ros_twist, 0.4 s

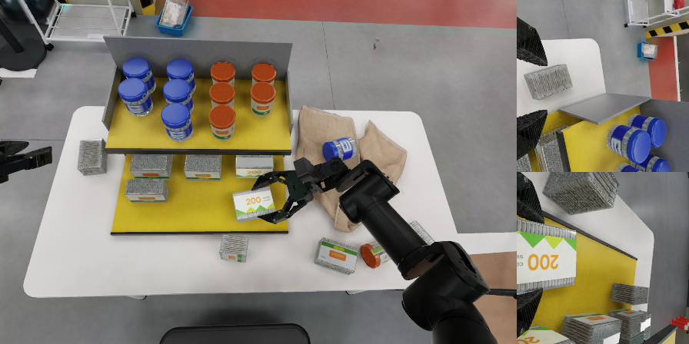R 448 -44 54, -16 85 -50, 98 19 1, 77. L 517 449 236, 70 -18 -69, -22 -97 3, 55. Camera 149 -2 866, 44 -6 -89, -2 -100 6

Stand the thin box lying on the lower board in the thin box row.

right_twist: {linear: {x: 0.005, y: 0.036, z: 0.089}, angular: {x: 0.04, y: -0.41, z: 0.15}}
right_gripper: {position: 0.036}
left_twist: {linear: {x: 0.006, y: -0.126, z: 0.008}, angular: {x: -0.19, y: 0.03, z: -0.44}}
left_gripper: {position: 0.055}
